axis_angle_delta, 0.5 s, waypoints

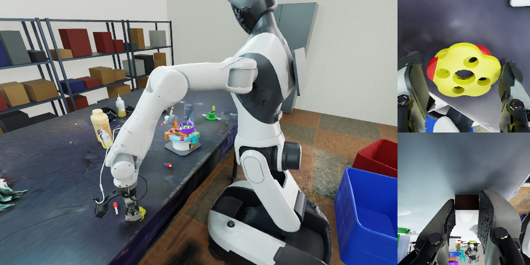R 199 -603 14, 4 46 -89, -100 7 -1, 21. L 240 651 16, 1 1 -100, 83 -56 0, 68. Camera -279 985 684, 46 -75 -47, -85 -53 0

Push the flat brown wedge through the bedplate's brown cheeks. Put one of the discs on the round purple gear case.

right position: 0.1 0.1 0.1; rotation: -0.18 0.81 -0.56 0.1; gripper: 0.0
left position: 0.1 -0.1 0.0; rotation: -0.18 0.85 -0.50 0.1; gripper: 2.6
